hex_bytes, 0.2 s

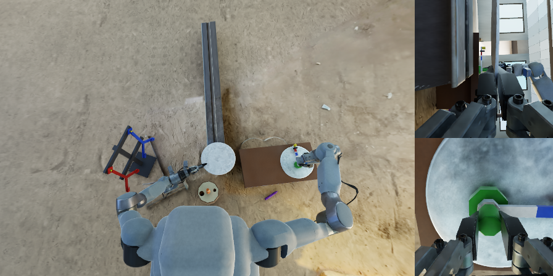R 586 1327 332, -3 100 5, -17 -6 98, 22. L -23 1346 334, 91 -6 42, -6 -100 -3, 3. Camera 1516, -1 93 36, 100 1 0

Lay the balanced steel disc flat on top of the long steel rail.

800800800800800800FFF8087627F2801805809FFF
